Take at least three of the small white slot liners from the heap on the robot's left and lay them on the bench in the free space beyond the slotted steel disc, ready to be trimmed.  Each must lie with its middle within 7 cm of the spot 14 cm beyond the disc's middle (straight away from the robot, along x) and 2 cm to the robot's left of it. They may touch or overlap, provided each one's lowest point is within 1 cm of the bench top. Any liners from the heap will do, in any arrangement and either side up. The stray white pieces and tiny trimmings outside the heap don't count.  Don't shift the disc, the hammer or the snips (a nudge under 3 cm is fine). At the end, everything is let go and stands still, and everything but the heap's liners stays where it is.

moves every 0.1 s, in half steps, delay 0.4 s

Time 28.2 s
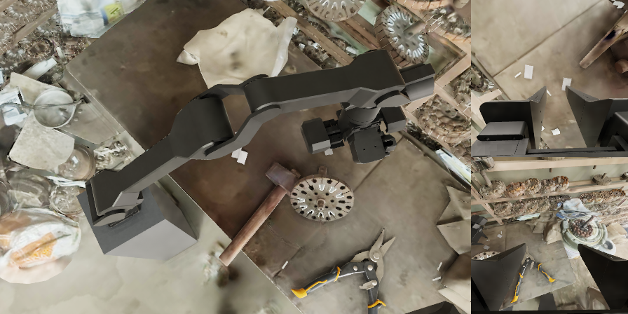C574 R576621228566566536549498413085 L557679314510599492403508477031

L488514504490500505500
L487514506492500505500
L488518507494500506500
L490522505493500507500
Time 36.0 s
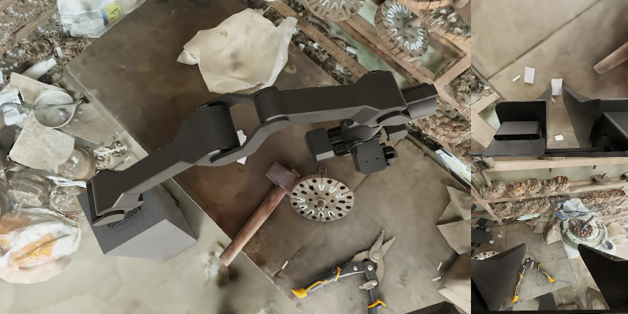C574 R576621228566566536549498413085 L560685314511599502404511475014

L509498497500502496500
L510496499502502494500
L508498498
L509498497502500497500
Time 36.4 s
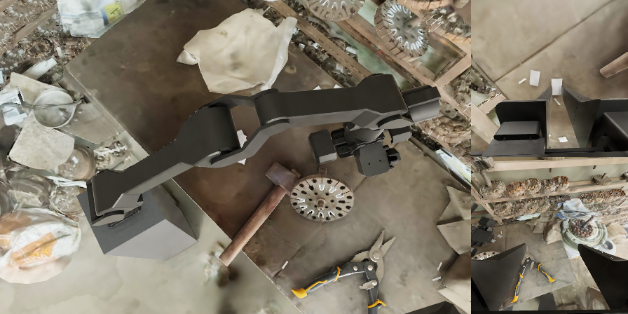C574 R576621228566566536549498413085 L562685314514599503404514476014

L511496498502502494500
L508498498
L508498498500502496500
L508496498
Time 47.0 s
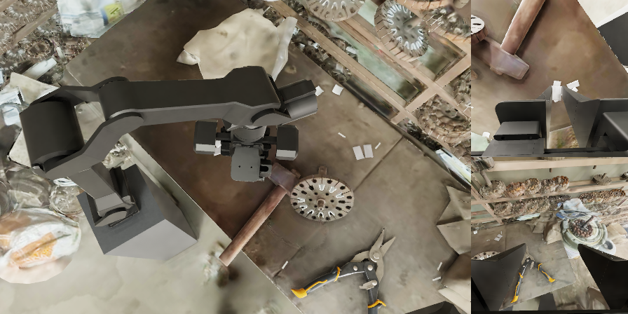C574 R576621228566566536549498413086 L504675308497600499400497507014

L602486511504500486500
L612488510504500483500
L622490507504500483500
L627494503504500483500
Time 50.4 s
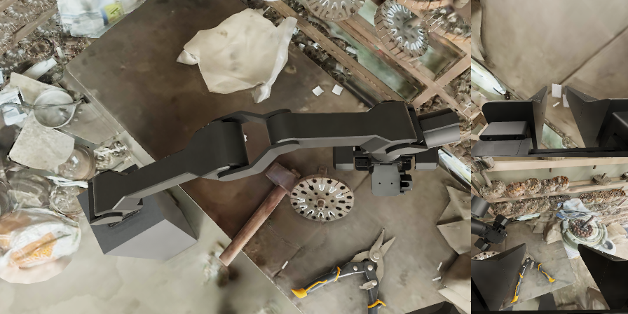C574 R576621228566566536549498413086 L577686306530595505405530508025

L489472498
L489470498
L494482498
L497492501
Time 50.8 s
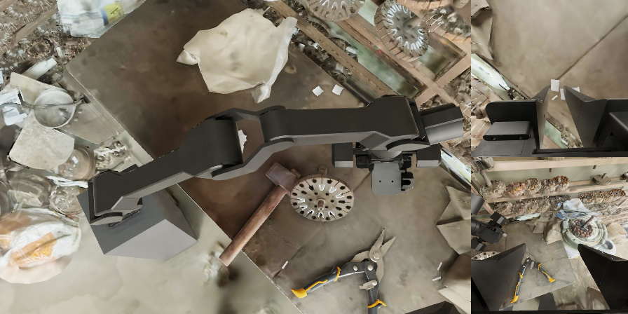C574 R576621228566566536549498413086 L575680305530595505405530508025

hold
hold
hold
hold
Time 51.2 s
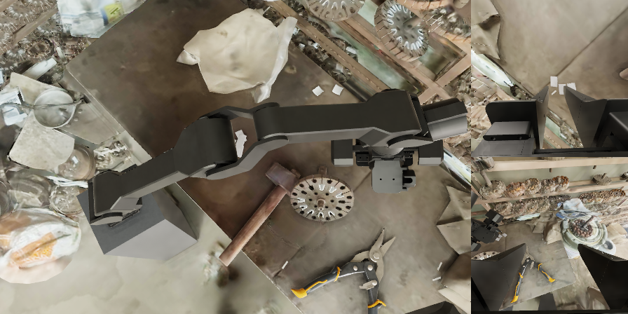C574 R576621228566566536549498413086 L574676305531595505405530508025

hold
hold
hold
hold
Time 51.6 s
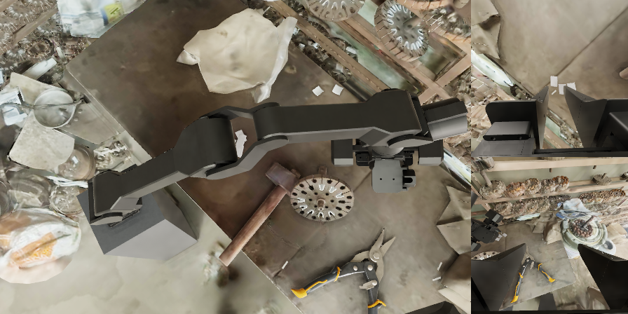C574 R576621228566566536549498413086 L574676305531595505405530508025

hold
hold
hold
hold
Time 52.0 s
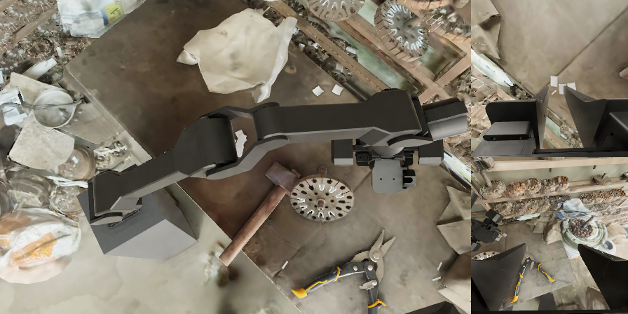C574 R576621228566566536549498413086 L574676305531595505405530508025

hold
hold
hold
hold
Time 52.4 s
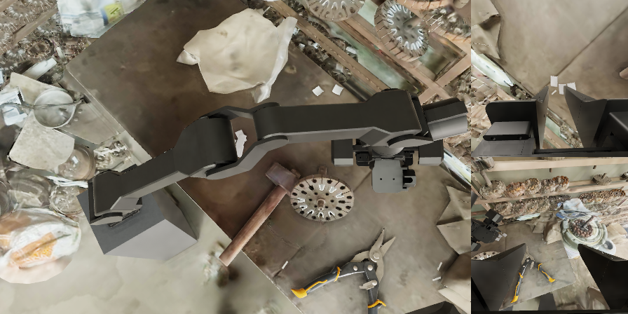C574 R576621228566566536549498413086 L574676305531595505405530508025

done
